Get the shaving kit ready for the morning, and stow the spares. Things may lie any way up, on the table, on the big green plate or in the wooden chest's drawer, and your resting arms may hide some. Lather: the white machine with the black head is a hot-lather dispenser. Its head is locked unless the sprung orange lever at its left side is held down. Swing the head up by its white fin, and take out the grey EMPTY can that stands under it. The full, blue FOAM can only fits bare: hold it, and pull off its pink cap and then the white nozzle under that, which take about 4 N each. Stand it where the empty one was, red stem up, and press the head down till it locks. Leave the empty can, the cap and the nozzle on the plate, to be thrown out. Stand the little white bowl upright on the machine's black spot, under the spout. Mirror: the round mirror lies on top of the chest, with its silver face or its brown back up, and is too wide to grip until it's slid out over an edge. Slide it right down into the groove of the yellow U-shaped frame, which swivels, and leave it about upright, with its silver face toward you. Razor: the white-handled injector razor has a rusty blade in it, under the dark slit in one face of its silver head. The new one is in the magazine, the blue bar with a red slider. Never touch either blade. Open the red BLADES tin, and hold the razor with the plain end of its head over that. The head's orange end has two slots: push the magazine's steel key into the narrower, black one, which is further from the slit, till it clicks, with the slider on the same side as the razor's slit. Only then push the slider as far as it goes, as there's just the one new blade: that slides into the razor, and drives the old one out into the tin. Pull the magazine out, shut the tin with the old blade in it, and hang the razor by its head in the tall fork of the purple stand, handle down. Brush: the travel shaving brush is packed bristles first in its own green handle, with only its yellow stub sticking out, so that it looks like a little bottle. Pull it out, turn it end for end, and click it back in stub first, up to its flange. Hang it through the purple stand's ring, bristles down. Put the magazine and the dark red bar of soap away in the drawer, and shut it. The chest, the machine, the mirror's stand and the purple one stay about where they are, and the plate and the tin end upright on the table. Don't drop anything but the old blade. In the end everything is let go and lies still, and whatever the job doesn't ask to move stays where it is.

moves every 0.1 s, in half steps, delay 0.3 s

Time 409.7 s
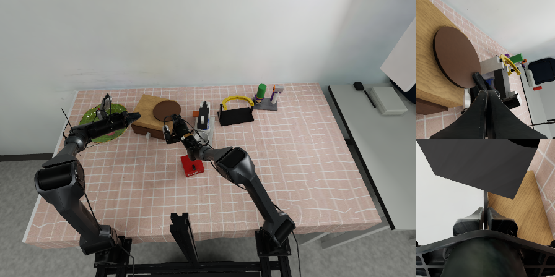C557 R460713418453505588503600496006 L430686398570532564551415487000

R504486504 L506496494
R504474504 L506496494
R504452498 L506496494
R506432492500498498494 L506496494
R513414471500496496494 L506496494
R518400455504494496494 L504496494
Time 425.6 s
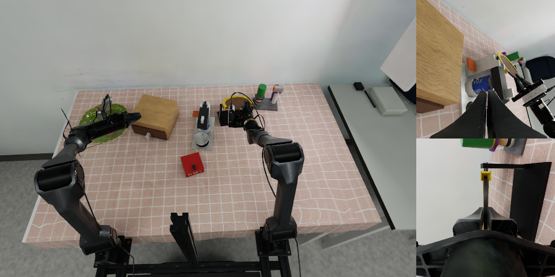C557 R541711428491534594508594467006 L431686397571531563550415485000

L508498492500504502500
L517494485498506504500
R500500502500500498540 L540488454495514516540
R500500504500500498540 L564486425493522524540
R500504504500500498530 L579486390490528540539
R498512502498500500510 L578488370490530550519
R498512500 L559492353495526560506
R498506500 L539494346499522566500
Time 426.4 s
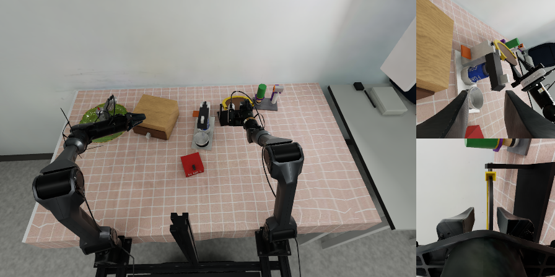C557 R540709430491532594508595469040 L438682389573537557556419481037

R498496502 L505492350511510571500
R498490504494498498500 L479486357520502573500
R498486504494498498500 L446474379535490566500
R498478506494498498500 L425462396547484560500
R498468510 L414448420554478549500
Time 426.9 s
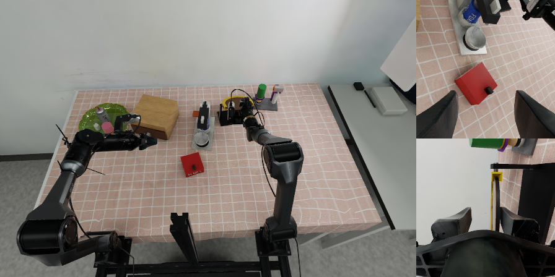C557 R540707431491531595507595470045 L450677356561566543579449467049

R497462514 L409440438558476537500
R497460520 L426446464549480522500
R497462524 L445454481539484512500
R497468526 L470470497524490505500
R495478526 L486482505514494501500
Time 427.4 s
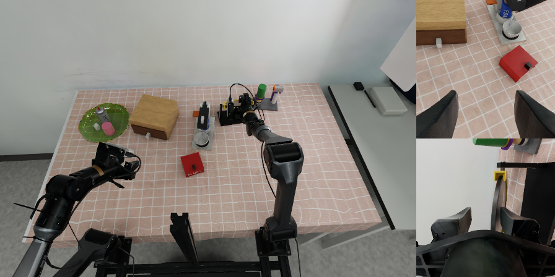C557 R539704434491535593508594466045 L437669334531565569593494465049

R497494522 L496488510508496500500
R497506516 L498490510506498498500
R498512508 L498490510506498498500
R498516502 L500490510506498498500
R498518496 L502490510506500498500
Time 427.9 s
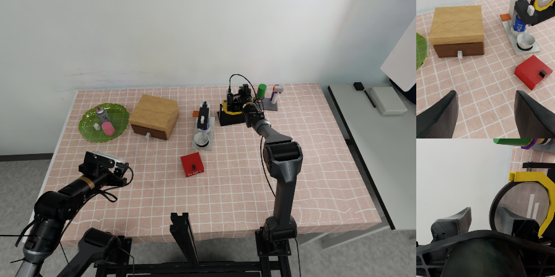C557 R538697440491531594508595469045 L432666331525558577595501468049

R498518492 L502492510
R501514480 L500490510506498498500
R502510466 L500490510506498498500
R503500446494500500500 L500490510506498498500
R503484432496500504500 L500490510506498498500
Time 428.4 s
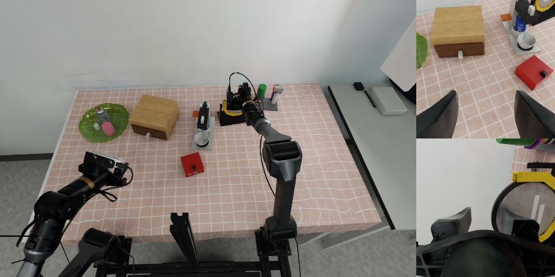C557 R538696441491531595508595469045 L432666331525558577595501468049

R502458418493504516500 L500490510506498498500
R500442408491506530500 L500490510506498498500
R499424390482512547500 L500490510506498498500
R498420376475516561500 L500490510506498498500
R499424358471518569500 L500492508
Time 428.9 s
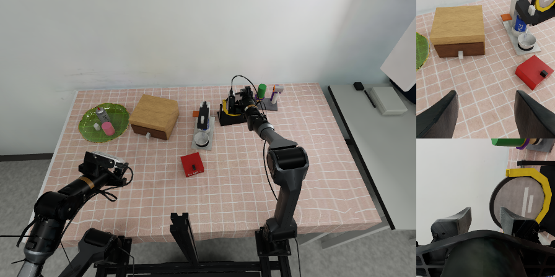C557 R539691430490533594503594467045 L432666331525558578595501469049

R499432348468522575500 L500494506
R504450338466524574500
R510462330464528572500
R518476325465530570500
R520490325465532570500
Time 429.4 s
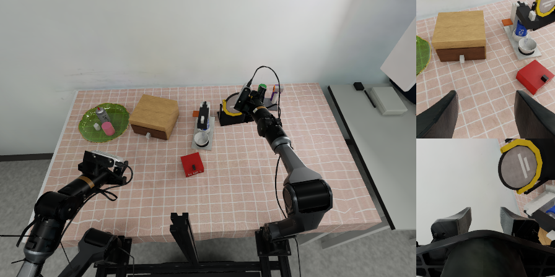C557 R539669405486538591458581460045 L432665332525556579595501469049

R524508325463534568500
R529520323463536568500
R530534335465536562500
R532544345467536556500
R526546383472528543500
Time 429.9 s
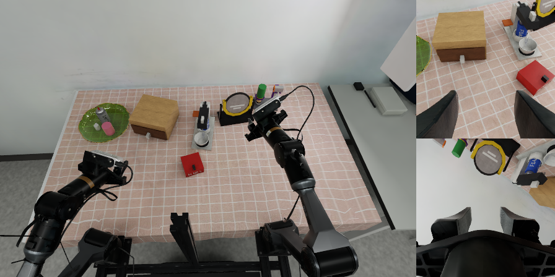C557 R541658371483546587416540463045 L431664332525556579595501469049

R522544415477522529500
R514534453485512513500
R507534478488506507500
R504528490490504502500
R504526494492502498500
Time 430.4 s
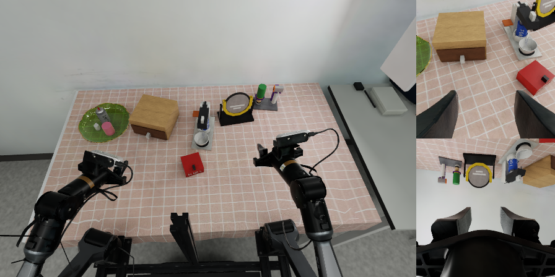C557 R546659345483551584403505478045 L431664332525556579595501469049

R506524494492502498500
R506524494492502496500
R506524494492500496500
R504524494492500496500
R504524494492500496500
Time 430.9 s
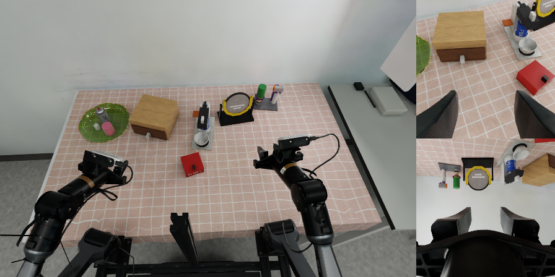C557 R546660344483552584402500480045 L432664332525556579595501469049

R504524494492500496500
R504522496492502498500
R504522496494502496500
R506522496494502496500
R508522496494502496500
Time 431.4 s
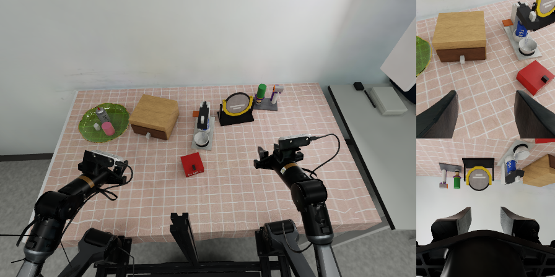C557 R546660344483552584402501480045 L432664332525556579595501469049

R508522496494500496500
R506522496494500496500
R504522496494500496500
R504522496494500496500
R506522496494500496500
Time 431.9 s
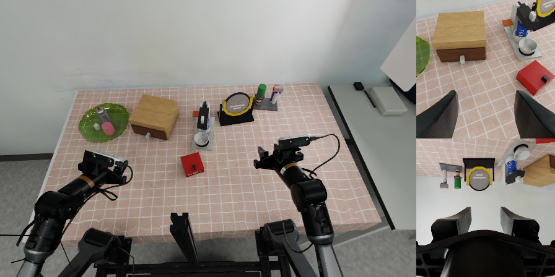C557 R546660344483552584402500480045 L432664332525556579595501469049

R506522496494500496500
R504522496494500496500
R502522494492500496500
R504522494492500498500
R506522496494502496500
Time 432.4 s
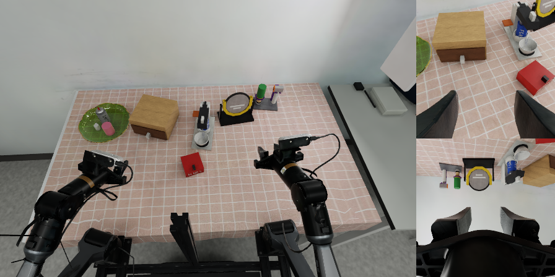C557 R546660344483552584402501480045 L432664332525556579595501469049

R506522496494502496500
R504522496494502496500
R506520496494502496500
R508520496494502496500
R506520496494500496500
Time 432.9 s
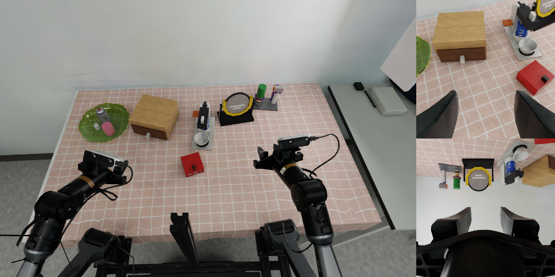C557 R546660344483552583402500479045 L432664332525556579595501469049

R506520496494500496500
R504520496494500496500
R504520496494500496500
R504520496494500496500
R506520496494500496500
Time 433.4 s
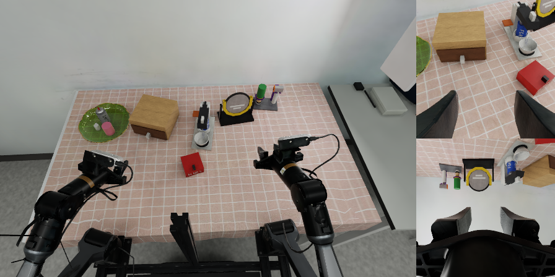C557 R546660344483552583402500480045 L432664332525556579595501469049

R506520496494502496500
R506520496494500496500
R506520496494500498500
R504520496494500496500
R502522496494500496500
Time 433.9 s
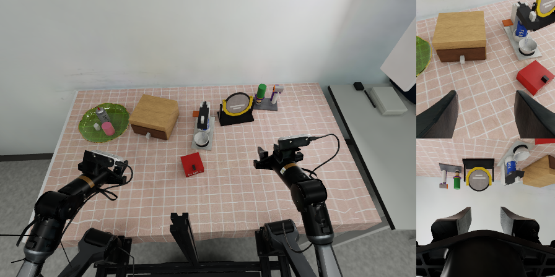C557 R546660344483552583402501480045 L432664332525556579595501469049

R504522496494500496500
R506520496494502496500
R506520496494502496500
R506520496494502496500
R506520496494502496500
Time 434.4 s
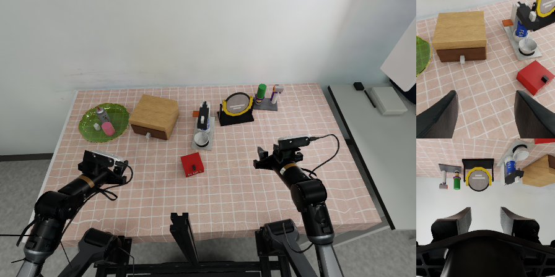C557 R546660343483552583402500480045 L432664332525556579595501469049

done
